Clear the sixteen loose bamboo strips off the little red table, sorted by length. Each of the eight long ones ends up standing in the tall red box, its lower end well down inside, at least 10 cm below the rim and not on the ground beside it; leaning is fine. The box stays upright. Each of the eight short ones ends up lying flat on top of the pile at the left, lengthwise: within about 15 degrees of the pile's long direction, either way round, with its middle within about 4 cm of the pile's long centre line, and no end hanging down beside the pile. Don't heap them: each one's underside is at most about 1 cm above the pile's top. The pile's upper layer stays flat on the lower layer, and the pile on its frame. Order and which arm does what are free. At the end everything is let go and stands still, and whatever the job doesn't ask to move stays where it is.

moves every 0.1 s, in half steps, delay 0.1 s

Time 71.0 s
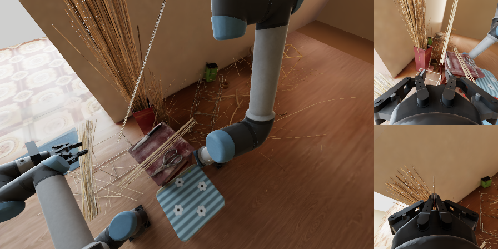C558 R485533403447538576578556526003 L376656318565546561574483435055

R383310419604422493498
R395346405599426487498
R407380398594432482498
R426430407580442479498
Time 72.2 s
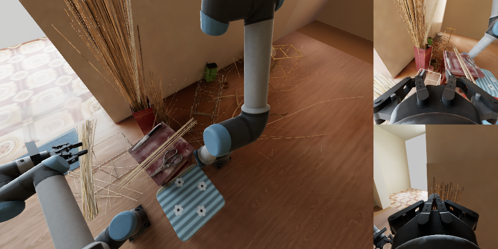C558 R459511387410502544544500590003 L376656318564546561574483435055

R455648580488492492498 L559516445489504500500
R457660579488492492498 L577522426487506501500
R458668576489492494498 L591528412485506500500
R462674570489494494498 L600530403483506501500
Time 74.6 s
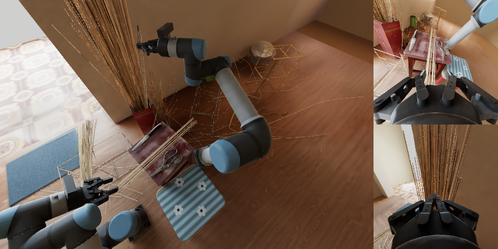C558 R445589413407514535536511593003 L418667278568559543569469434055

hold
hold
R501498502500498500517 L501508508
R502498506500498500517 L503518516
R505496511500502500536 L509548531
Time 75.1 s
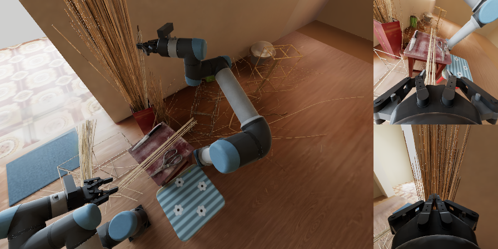C558 R445589414407514535536511593003 L417667278568559543569469434055

R507496517500504500536 L514576544498502501500
R520490517500510500540 L521594539
R535486516500516500538 L526606530
R566478507500524500540 L531586511
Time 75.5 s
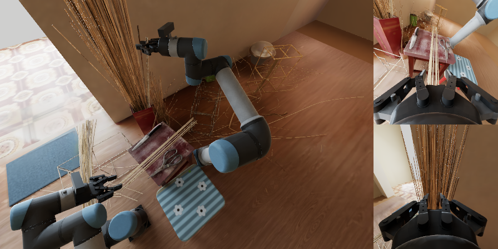C558 R446589415408514536538511592034 L419675283568559543568469434055

R594470495500530500537 L534562492
R613466485500534500537 L536538478
R623462476500534500529 L539520468
R611466475500530500518 L534510473490502496500
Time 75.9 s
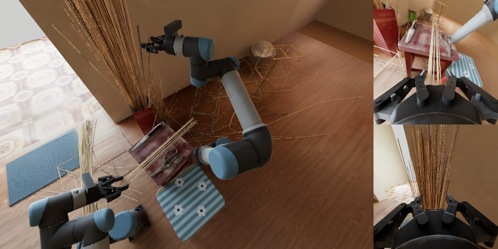C558 R456585415412513546548511587071 L423683283568560542568469434055

R597470477499526498511 L526506478482502493500
R567480483499518498500 L518504486463508483500
R541488489499512498500 L512504493445510478500
R522494495500506500500 L508504499428518468500
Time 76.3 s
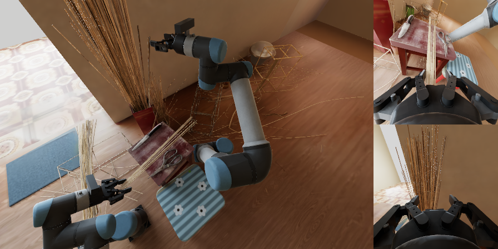C558 R468581412418514556557511581085 L426685280571560537566462435055

R510498498 L503502503414522460500
R504500498 L503502503410528456488
L503500503410530451488
L506496500420528454483
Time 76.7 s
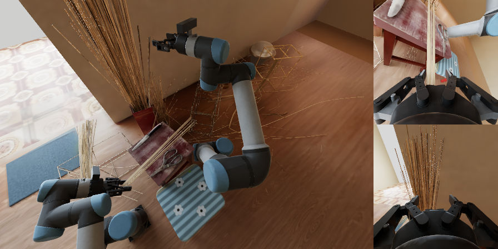C558 R470580412419514557559511580085 L427686280580559514556438445055

L508494499432526457483
L503488503451518471484
L497486508467510484490
L492484512479506496474
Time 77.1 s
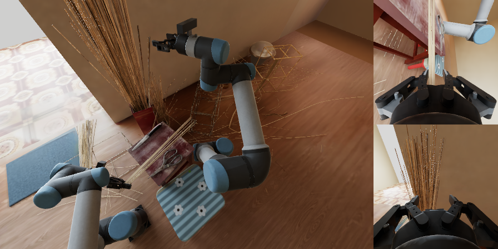C558 R470581411419514557559511580085 L428686279589543487536414464040

L490484513486502502477
L491476510491502504465
L494468507494500502467
L495446504501500497476
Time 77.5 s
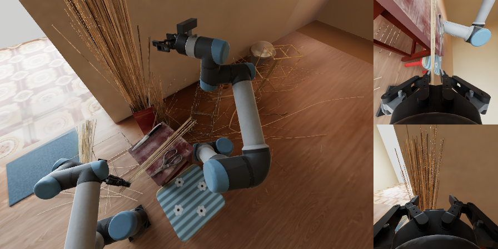C558 R470581411419514557559511580085 L427685280590540481534410471024

L497426503506500493485
L499420503509500492493
L499420503511500489500
L499438503509500492500
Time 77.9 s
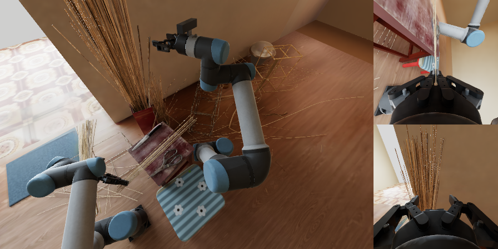C558 R470581411419514557559511580085 L426677281590538481532410470003

L499458503506500493500
L499474503
L499486503
L499492503
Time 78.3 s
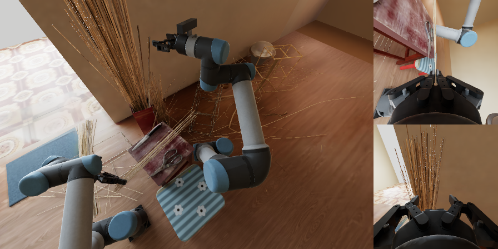C558 R470581412419514557559511580085 L426672281591536482529410468003

L499494503
L501496502
hold
hold
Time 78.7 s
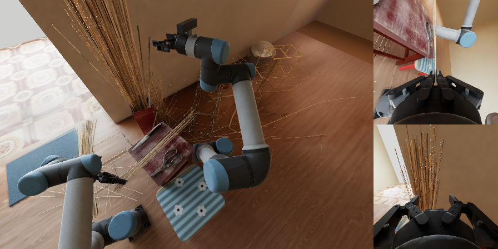C558 R470581412419514557559511580085 L426671281592536482529410467003

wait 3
L487500495
L476500490
L443500478501494502497
L414500467501488502497
L376500453500474500497
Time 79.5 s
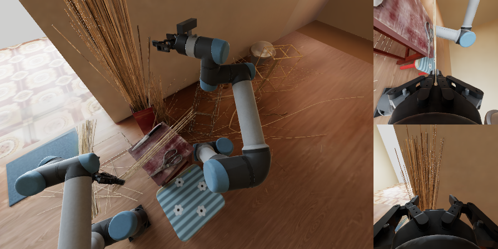C558 R470581412419514557559511580085 L424671280592536483529410468003

L345500442500462500497
L322500432500448500497
L308500425500436500497
L309500424500426500497
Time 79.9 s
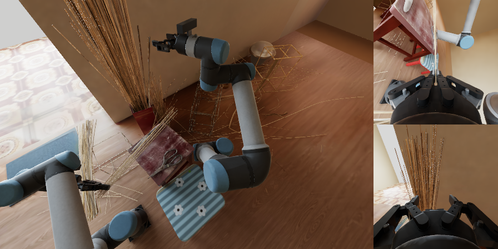C558 R470581412419514557559511580085 L406671274593536496534410472003

L317500425500420500497
L340502435502416499497
L361502444502414499497
L399506460500414500497
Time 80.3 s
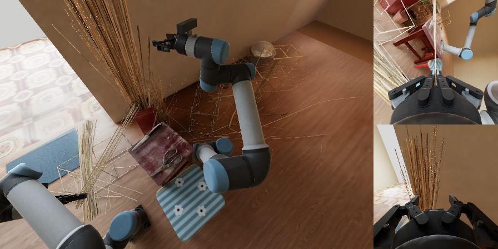C558 R470581412419514557559511580085 L384671266589536527541410484003

L430512473500416500497
L457536486497418499497
L475560493495420498497
L486584497492434497497
